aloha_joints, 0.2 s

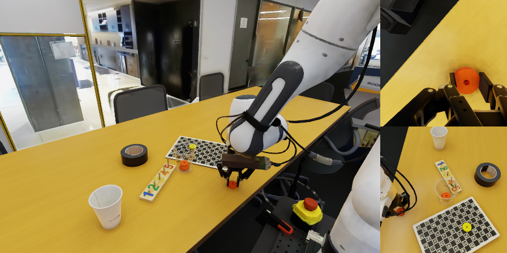R joints -8 -3 -5 -163 -2 161 42, 357 -80 17, 0 0 -100, 81 59 0, 35. Camera 106 463 527, 60 -68 -43, -74 -67 2
[-0.146, -0.058, -0.082, -2.837, -0.031, 2.802, 0.741, 0.40]

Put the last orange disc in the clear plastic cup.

[-0.147, -0.084, -0.079, -2.832, -0.046, 2.764, 0.755, 0.23]
